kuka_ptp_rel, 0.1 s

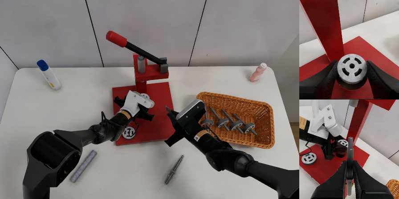R joints 33 90 -32 1 -29 -19, 340 -81 182, 75 51 -42, 63 -74 22, 10. L joints -35 123 -60 -3 -29 2, 450 21 91, 75 -46 -47, -51 -86 0, 50. Camera 6 5 927, 47 -1 -88, -2 -100 0

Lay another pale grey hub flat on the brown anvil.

R: PTP_REL {A1 -0.07, A2 0.28, A3 -0.16, A4 -0.21, A5 -0.19, A6 0.22}
R: GRIP(0.0)
L: PTP_REL {A1 -0.02, A2 0.37, A3 0.06, A4 -0.04, A5 -0.34, A6 0.01}
L: GRIP(9.7)
